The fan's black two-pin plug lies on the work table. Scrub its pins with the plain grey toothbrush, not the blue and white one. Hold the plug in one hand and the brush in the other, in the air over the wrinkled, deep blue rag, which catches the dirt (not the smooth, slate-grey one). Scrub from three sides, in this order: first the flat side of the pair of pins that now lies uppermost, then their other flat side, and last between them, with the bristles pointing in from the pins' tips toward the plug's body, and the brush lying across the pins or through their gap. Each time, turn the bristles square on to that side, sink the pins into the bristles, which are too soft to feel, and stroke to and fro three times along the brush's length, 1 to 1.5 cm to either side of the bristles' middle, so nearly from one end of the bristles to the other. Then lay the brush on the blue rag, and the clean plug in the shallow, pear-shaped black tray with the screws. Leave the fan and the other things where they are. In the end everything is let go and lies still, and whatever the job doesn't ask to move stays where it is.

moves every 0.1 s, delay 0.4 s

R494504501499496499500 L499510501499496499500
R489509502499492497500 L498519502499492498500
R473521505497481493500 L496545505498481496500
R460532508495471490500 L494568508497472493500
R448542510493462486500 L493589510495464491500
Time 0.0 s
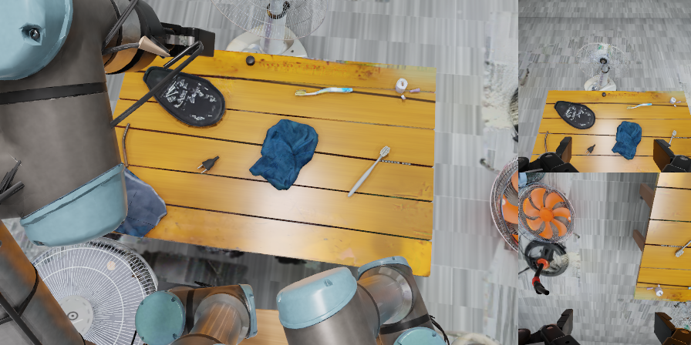C573 R634700311507587549401502511087 L464626331507587549599501485088

R440549512492456484500 L491604511495458490500
R435553512491452483500 L491613511494454489500
R433556513491450483500 L490618511494452489500
R432557513491449483500 L490620511494451489500
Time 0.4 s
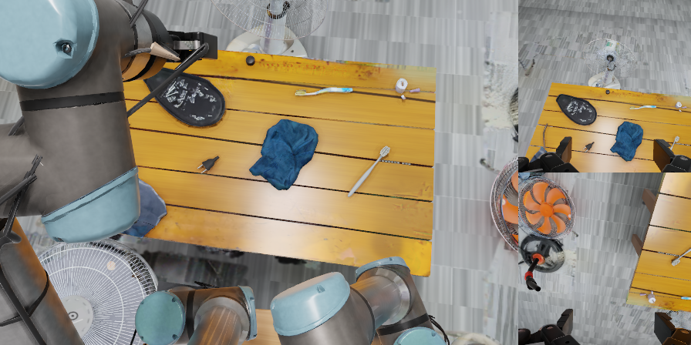C573 R629704312505588548400506498087 L463635332503588548600497498088

R431557512491449483500 L490621512494451489500
R431558512491449482500 L490621512494451489500
R431558511491449482500 L490621511494451489500
R432558511492449482500 L490621511494451488500
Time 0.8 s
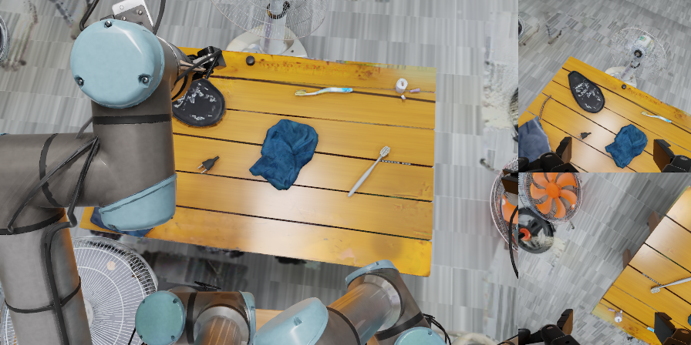C573 R614717315499591542410518460087 L461661335494590543593489535088

R432559510492449482500 L490621511494451488500
R432560510492449483500 L490621512494451488500
R432560509492449482500 L489621512494451488500
R433561509492449482500 L489621512493451488500
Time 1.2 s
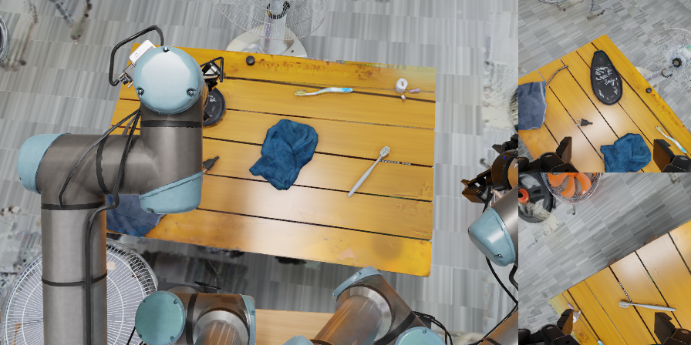C573 R598730318496594534438525425087 L458690338487593534570484570088

R433561508492449482500 L489621512493451488500
R434563507492449482500 L489621511493451487500
R435564507493449482500 L489621511493451487500
R437565507493449482500 L489621511493451487500
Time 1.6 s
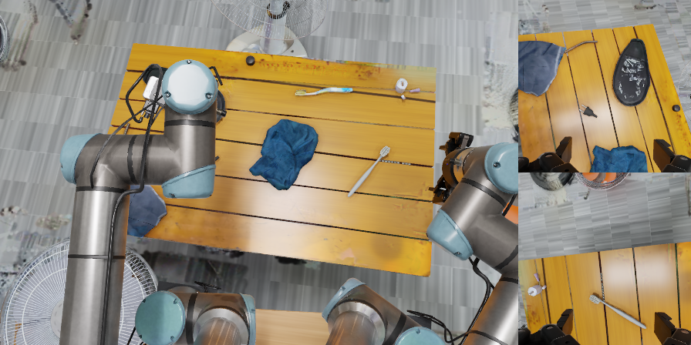C573 R581745320498596526478525406087 L456719342485596523535483592088

R439567506493449482500 L489621511493451487500
R446565506493452482500 L491614509493454488500
R453563505493455483500 L492607508493456489500
R465553503495464487500 L494585505495465491500
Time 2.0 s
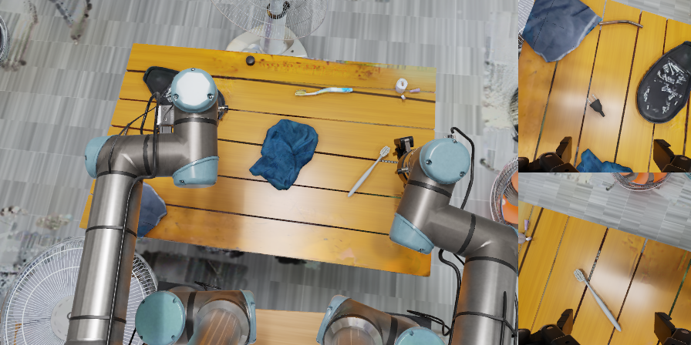C573 R566760323502598520523519404087 L454748345488599512494487599088

R476543502496472490500 L496566503496473493500
R486528500497482494500 L498543501497482496500
R492517500498489496500 L499526500498490497500
R496509500499494498500 L500514500499494499500
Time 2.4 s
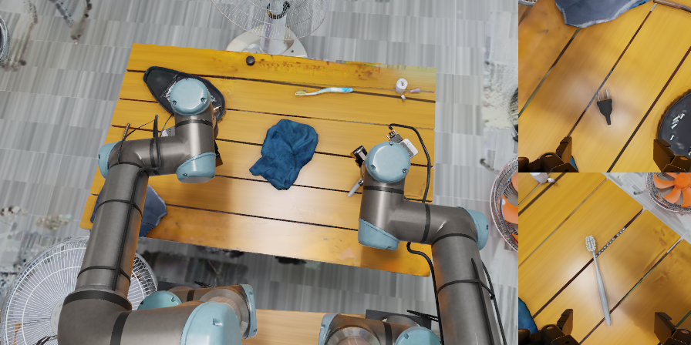C573 R553775324510598516561507421087 L451775348495600503455495589088

R498505500500497499500 L500507500
R499502500 L500504500
L500502500
hold
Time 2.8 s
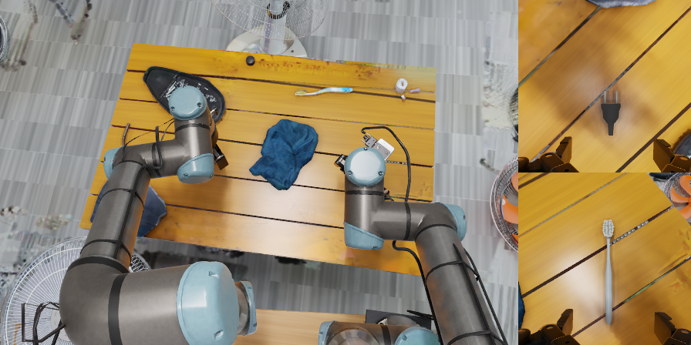C573 R548783325513598516574501433087 L451788348500600500440500580088

hold
hold
hold
R507506508504500496460 L495505497500501500460
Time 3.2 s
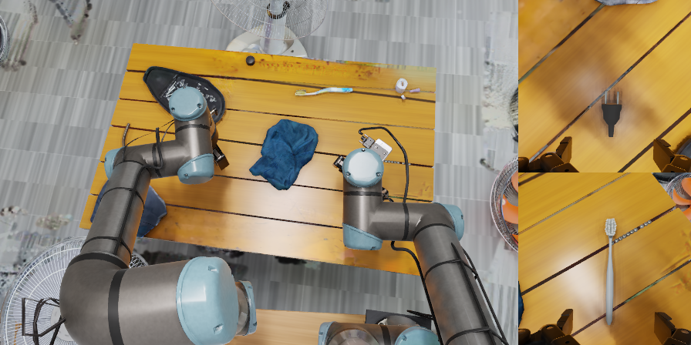C573 R548784325513598516576500435087 L451789348500600500439500579088

R513511517508500492460 L491510494500500500460
R518528524515500487460 L489522493500500500460
R521543528521499482490 L489533494
R517549522520500483460 L492537495500499500469
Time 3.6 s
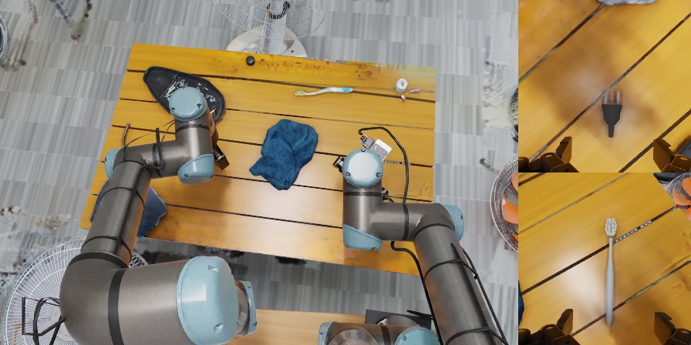C573 R548784325513598516576500435087 L451789348500600500438500579088

R512551515518500485466 L495538497500499500483
R507542507512500490476 L497531498500500500494
R504533503507500494476 L498524499500500500494
R502521501504500497489 L499515500
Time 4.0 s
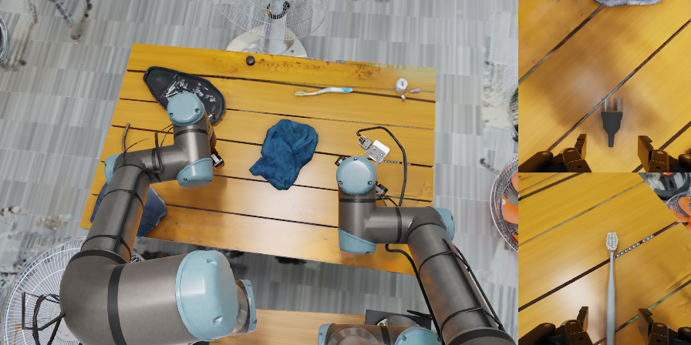C573 R552790330522594526576500435052 L448794347500600500438500579053

R501513500 L499509500
R501507500 L499504500
R500503500 L499502500
hold
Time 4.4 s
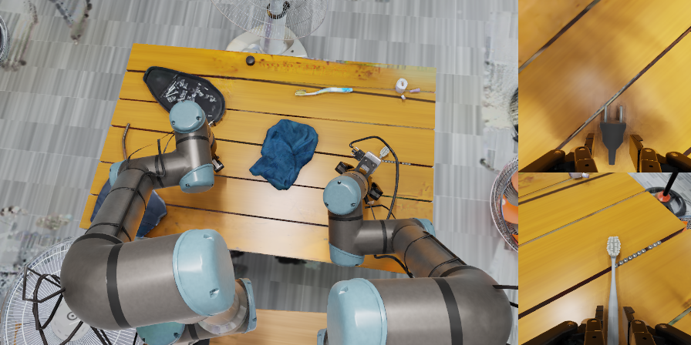C573 R554801333531587537576500435024 L448802346500600500438500578042

hold
R500500500500500500476 L500500500500500500460
R500500500500500500476 L500500500500500500460
R500500500500500500476 L500500500500500500460
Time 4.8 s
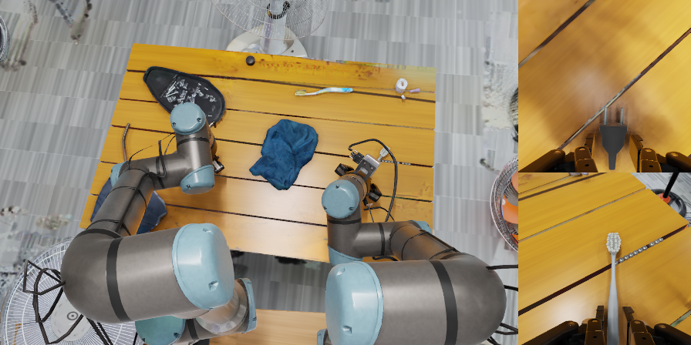C573 R554803333532587538576500435023 L447803346500600500438500578042

hold
R500500500500500500488 L500500500500500500473
R500500500500500500488 L500500500500500500475
R500500500500500500488 L500500500500500500475
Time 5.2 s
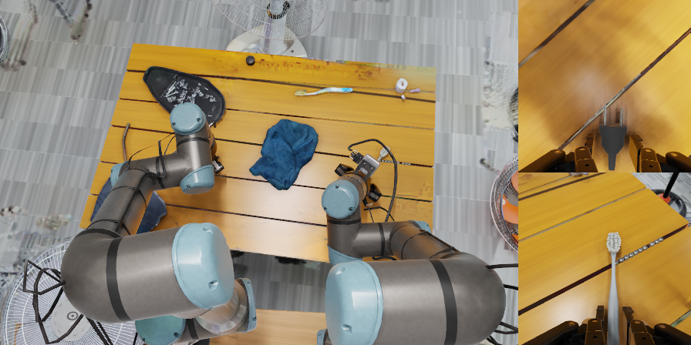C573 R554803333532587538576500435017 L447803346500600500438500579035

R500496500 L501495500500500500475
R500491500 L501490500
R497480499500499502490 L505478503500500499490
R494469498499498503490 L509466506501499498490
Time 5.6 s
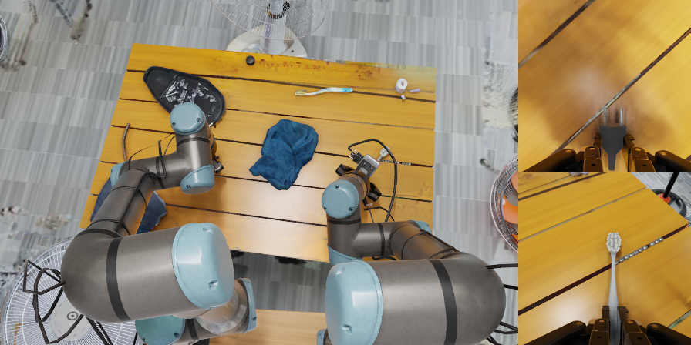C573 R554803333532587538576500435011 L447803346500600500438500579026

R488460496499497510490 L518458511503499494490
R483454493498495516490 L526453514504498491490
R476451490497493526490 L536454518506497485490
R470450487496491535490 L543455522508496481490
R463451485495489545490 L549459525509495475490
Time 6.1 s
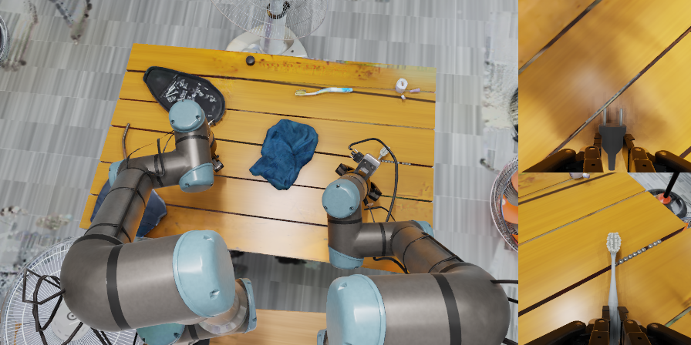C573 R553799332531587538577501436011 L448799346500600500438501578026

R458451484494488552490 L553462527511494471490
R454452484494488558490 L556465528511493468490
R452452485494488561490 L558467528512493466490
R452453488494489563490 L558470526512493465490
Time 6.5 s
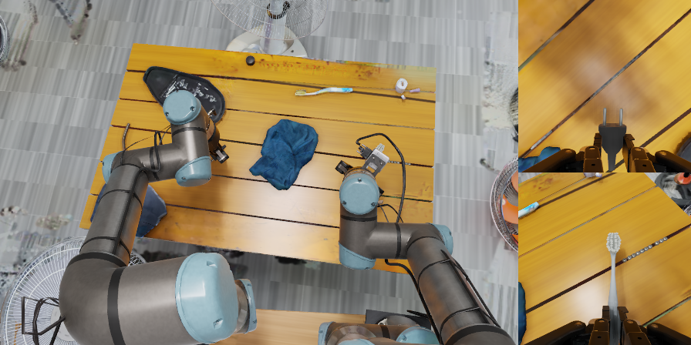C573 R548789330512592536579514440011 L456789350511599504436504577026

R452453490494489564490 L558472523512493465490
R454456495494490564490 L556474519512493465490
R456458499494491564490 L555475515512493465490
R458462505494492564490 L553476510512493465490
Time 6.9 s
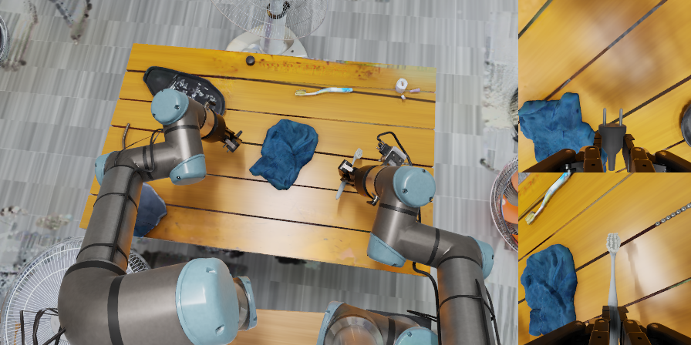C573 R537779325466590528571544446011 L469781357535593514435514574026

R460466510493492564490 L552477506512494464490
R462472517493493562490 L551479500511494465490
R464477523493493560490 L549480495511494466490
R469485528494495550490 L543485487509495472490
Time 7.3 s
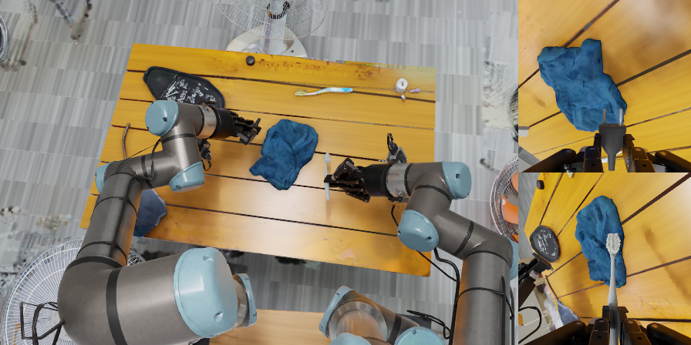C573 R525770322422560516545572448011 L483775362559577526436525573026

R474492531495496541490 L536489481507496478490
R481497530496498530490 L526493478504498485490
R487501526498499520490 L517497479503499490490
R493503519499500511490 L510498485501500494490
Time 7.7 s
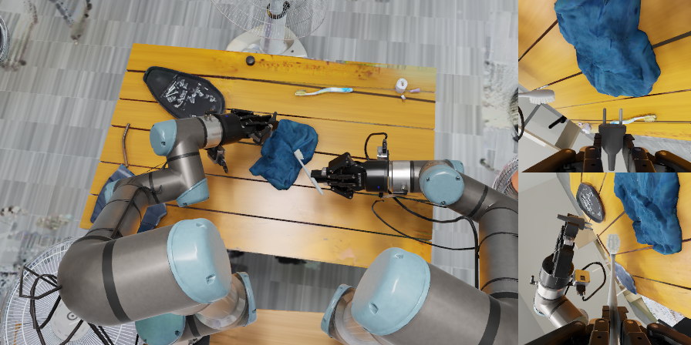C573 R515763324401516506510583446011 L495770363576554536441536572026

R496502512499500506490 L505499490501500497490
R498501507 L503499495
R499501504 L501500497
R500500502
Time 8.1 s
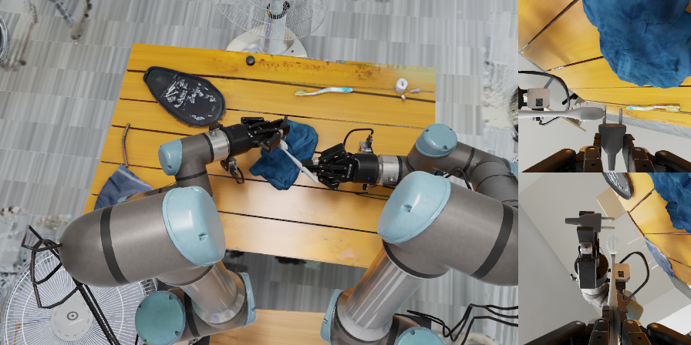C573 R510761330401488503488581443011 L502768359582540540444541572026

hold
hold
hold
hold
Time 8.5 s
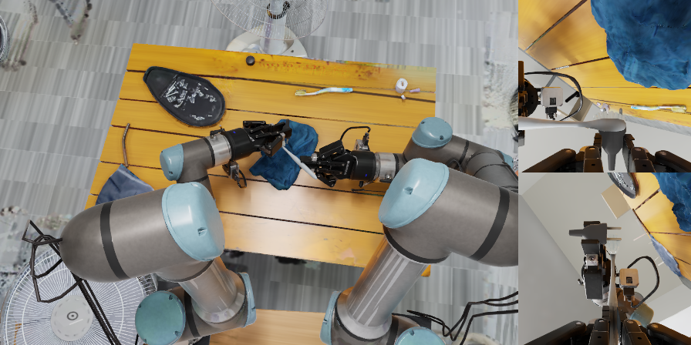C573 R509762332401484503485580442011 L503768357583538541445542573026

hold
R504505502500501499490
R509509505500502498490
R510509505
R510508505
R510503498
R511498492
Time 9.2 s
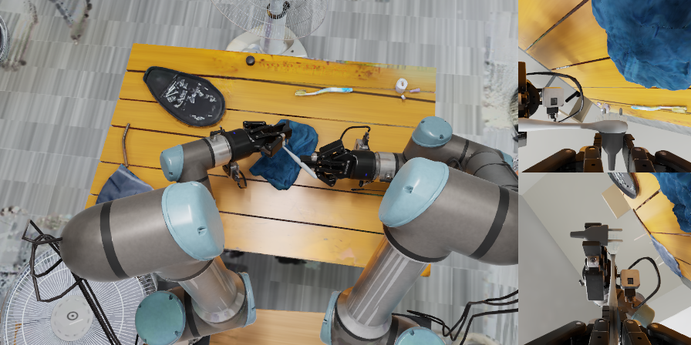C573 R510762333401484504485580442011 L503768357583538541445542573026

R509497490
R508496491
R498502503
R489509515
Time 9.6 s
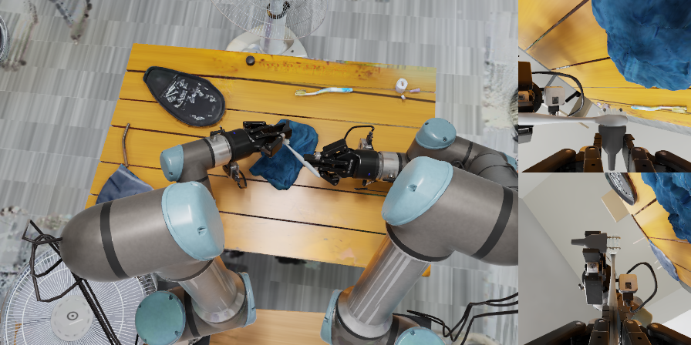C573 R512764334401486505485580443011 L503768357583538541445542573026

R487510517
R488509516
R492506510
R495504506
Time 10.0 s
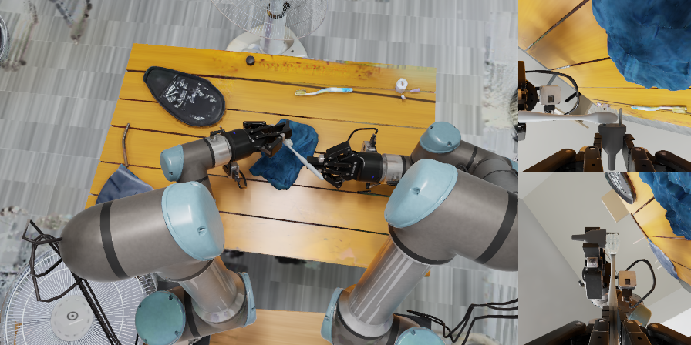C573 R513763332401486505485580442011 L503768357583538541445542573026

R504497494
R512491483
R513490481
R513490482
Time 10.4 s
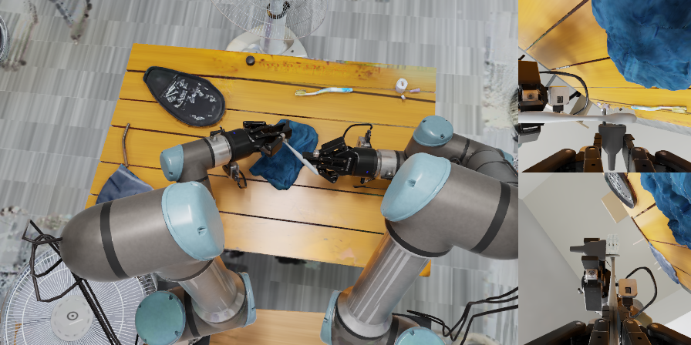C573 R511766336401486505485580442011 L503768357583538541445542573026

R508493488
R505496492
R496503505
R488509516
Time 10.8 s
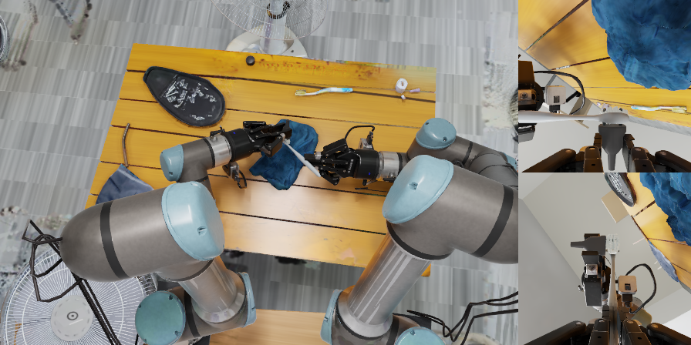C573 R512764334401486505485580442011 L503768357583538541445542573026

R487510518
R488510516
R491507511
R495504506
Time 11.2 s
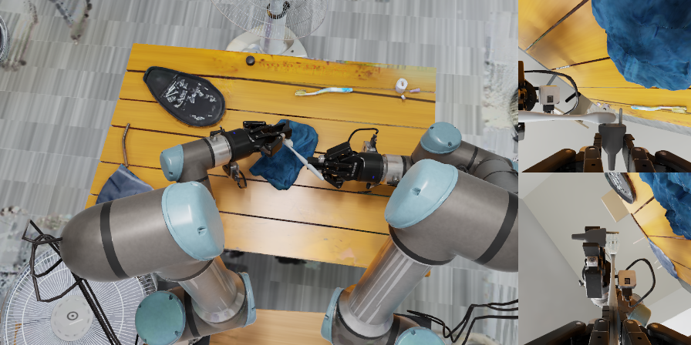C573 R514763332401486505485580442011 L503768357583538541445542573026

R504497494
R512490483
R513489481
R512490482
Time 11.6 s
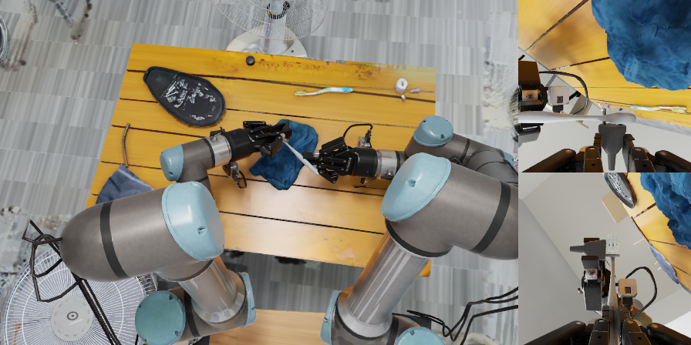C573 R511766336401486505485580442011 L503768357583538541445542573026

R508493488
R505496492
R496503505
R488510516
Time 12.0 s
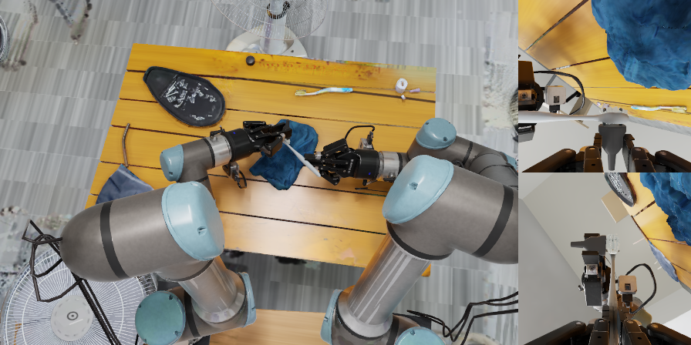C573 R512764334401486505485580442011 L503768357583538541445542573026

R487510518
R488510516
R492507511
R495504506
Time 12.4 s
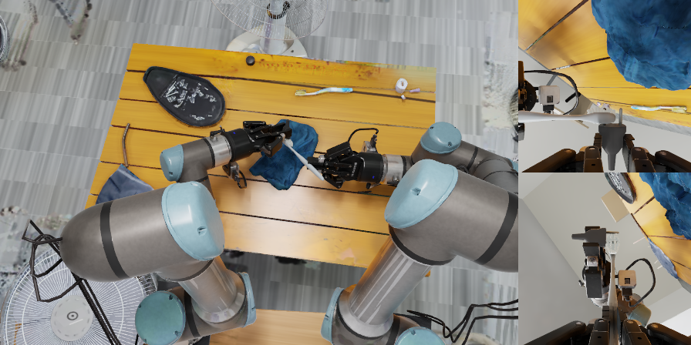C573 R514763332401486505485580442011 L503768357583538541445542573026

R504497494
R512490483
R513489481
R512490482
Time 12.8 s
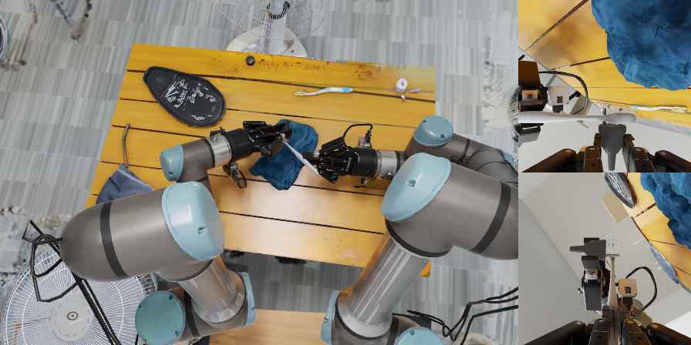C573 R511766336401486505485580442011 L503768357583538541445542573026

R508494488
R504497494
R502498497
hold
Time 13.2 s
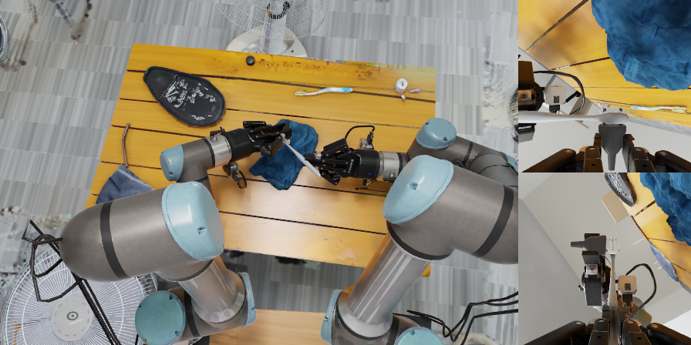C573 R513764334401486505485580442011 L503768357583538541445542573026

hold
hold
R493498500
R485497500500499501490 L500500500500499502490
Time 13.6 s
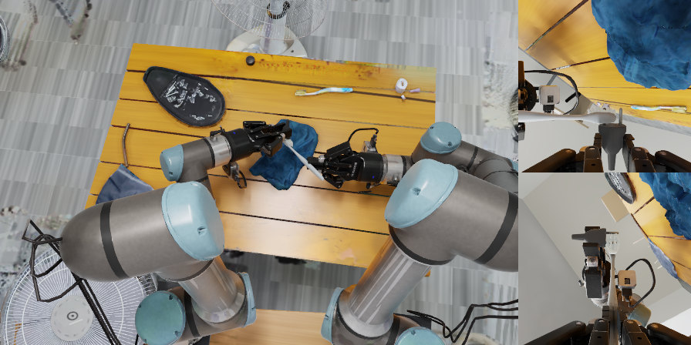C573 R514763332401486505485580442011 L503768357583538541445542573026

R479498499504496497490 L501500501498501506490
R475499498508493492490 L502501501495503510490
R481505496517488482490 L505503501490508519490
R487509495525484474490 L508505502485513527490
R494514494532480466490 L509507501481517534490
R499518494537479461490 L510507499479519538490
R503520496539479458490 L509508496477521541490
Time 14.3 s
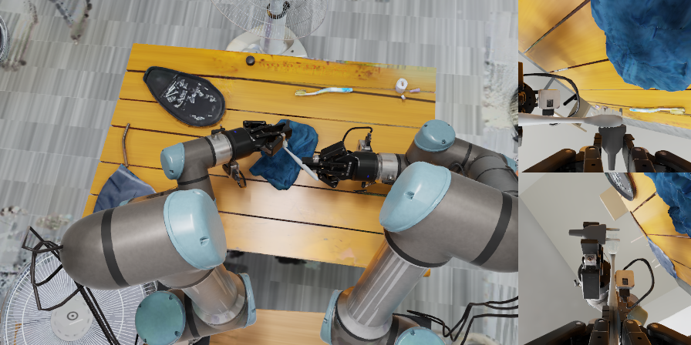C573 R510763331401488502489582444011 L503768357582542539444541572026

R506521498540480456490 L509508495476521542490
R508520500541481454490 L507508494476522543490
R509518502541482453490 L506509494476522543490
R511513506541483452490 L505510494476522543490
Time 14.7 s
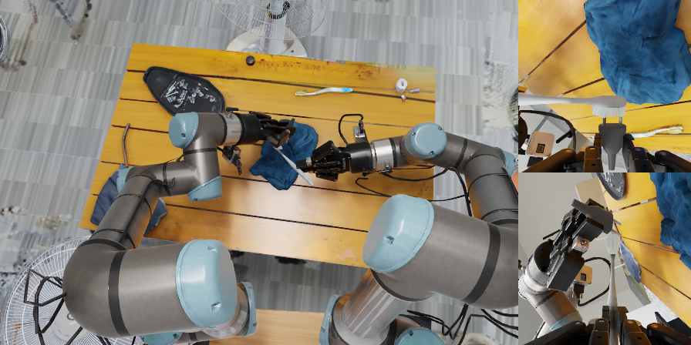C573 R507766329402514487518592466011 L505771358571567522442537573026

R512509509540484452490 L504511494476522543490
R511504510538486454490 L503511494477520541490
R510500510535488457490 L502510494478519538490
R507498508528491466490 L501508495483515530490
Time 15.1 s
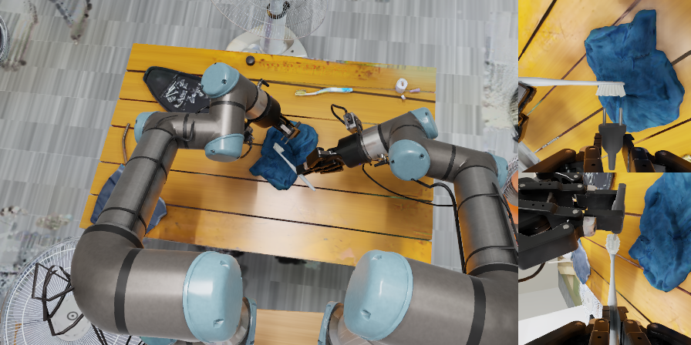C573 R509771328418554482554584503011 L507773357545589496443532576026

R505497506521494473490 L500506496487512523490
R503498504514496483490 L500505498491508515490
R501499502508498490490 L500503499495505509490
R500499501504499495490 L500502499497502505490
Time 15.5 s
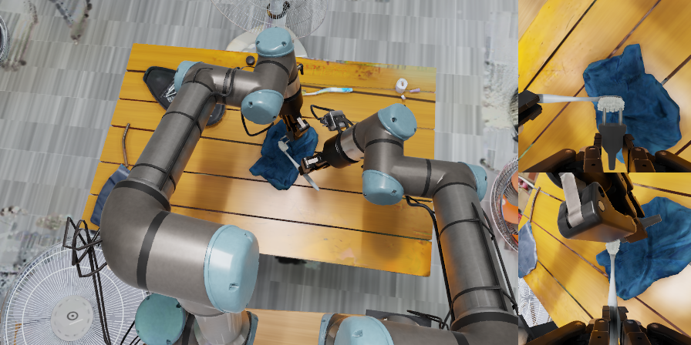C573 R512773330447585495579551534011 L507776356510596473446528580026

R500500500502499498490 L500502500498501502490
hold
hold
hold
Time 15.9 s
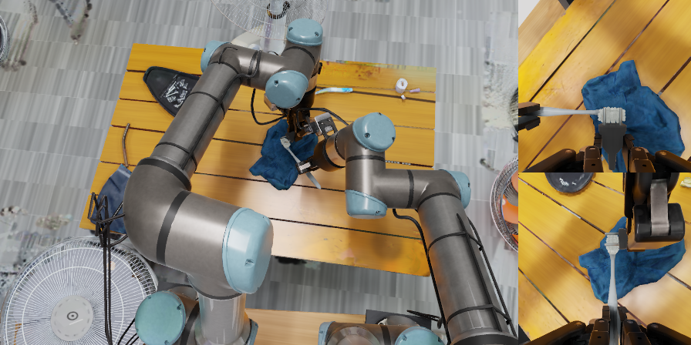C573 R513773331462592506585532543011 L507777355493593465449527581026

hold
hold
hold
hold
